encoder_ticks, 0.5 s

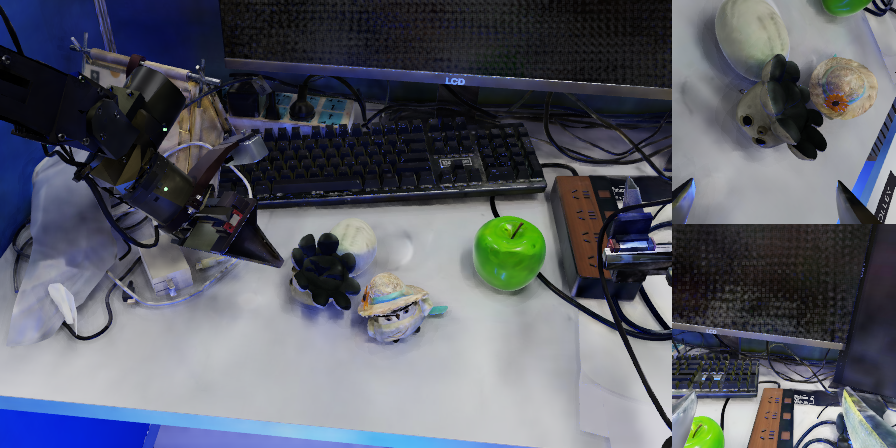R joints -4 6 2 11 -7 -5, 249 -297 215, 99 7 9, 6 -99 11, 88. L joints -19 92 50 -24 40 10, 278 90 74, 5 -71 -71, -61 -58 53, 82. Camera -223 -42 565, 75 7 -66, 9 -100 0
2006,2116,2073,2179,1963,1993,88,1834,3098,2619,1774,2505,2161,82

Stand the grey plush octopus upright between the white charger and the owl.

2006,2116,2073,2179,1963,1993,88,1927,3289,2680,1791,2758,2916,88
